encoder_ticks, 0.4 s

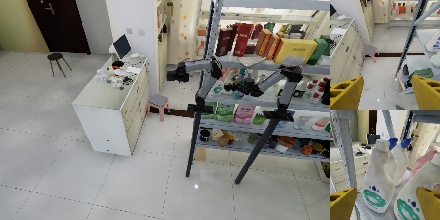R joints 83 97 38 52 41 -6, 162 101 187, 74 66 -8, 67 -73 17, 85. L joints 92 71 58 -80 60 93, 138 489 221, 86 -1 -50, 0 -100 1, 69. Camera -1119 448 1031, 72 10 -69, 14 -99 0
2991,3152,2483,2644,2513,1981,85,3091,2854,2705,1134,2728,3109,69

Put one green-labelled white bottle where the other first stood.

2969,3260,2560,2736,2509,2020,86,3089,2853,2703,1139,2724,3109,70
